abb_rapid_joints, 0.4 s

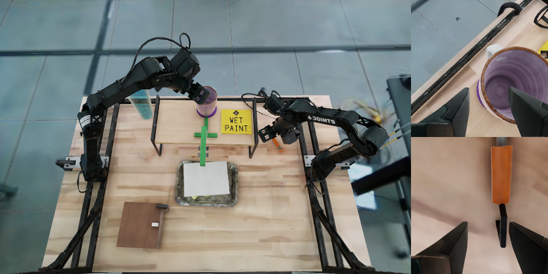R joints -46 82 41 -41 3 -165, 190 -300 35, 14 7 -99, -46 89 0, 35. L joints 27 115 125 -67 -10 -16, 250 39 280, 41 -42 -81, -69 -72 3, 34. Camera -300 -7 1038, 42 1 -91, 0 -100 -1
T_ROB_R: MoveAbsJ [-46.2,82.4,41.1,-40.6,3.3,-165.0], vmax, fine, tool0;
T_ROB_R: g_MoveTo 35.5;
T_ROB_L: MoveAbsJ [26.6,114.8,125.2,-66.6,-9.7,-16.0], vmax, fine, tool0;
T_ROB_L: g_MoveTo 33.9;

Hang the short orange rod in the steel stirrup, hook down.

T_ROB_R: MoveAbsJ [-50.4,82.0,40.9,-41.2,3.0,-169.4], vmax, fine, tool0;
T_ROB_R: g_MoveTo 35.6;
T_ROB_L: g_MoveTo 35.2;
